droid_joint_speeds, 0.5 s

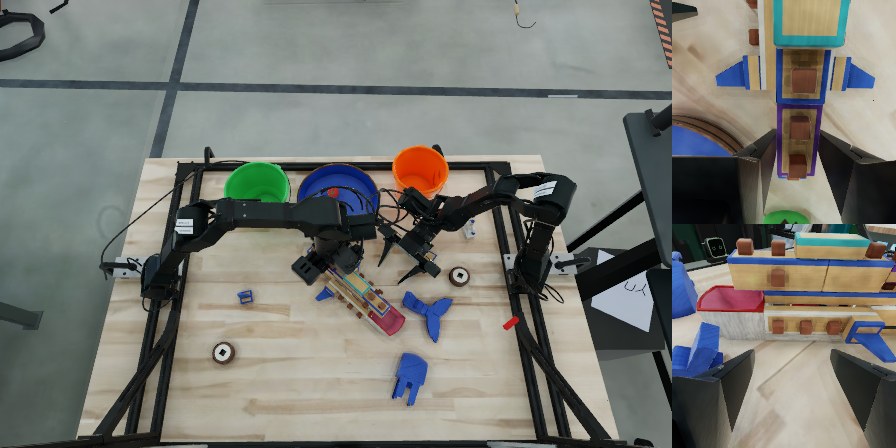R joints -30 106 36 6 -62 -62, 27 -121 46, -64 64 -42, 70 72 3, 63. L joints 7 125 108 -73 -1 50, 49 38 91, 1 1 -100, -72 69 0, 31. Camera -297 9 1021, 43 1 -90, -1 -100 -2

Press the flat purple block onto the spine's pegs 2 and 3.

[0.00, 0.00, 0.00, 0.00, 0.00, 0.00, 0.22, 0.00, 0.01, -0.05, 0.05, 0.00, 0.01, 0.80]
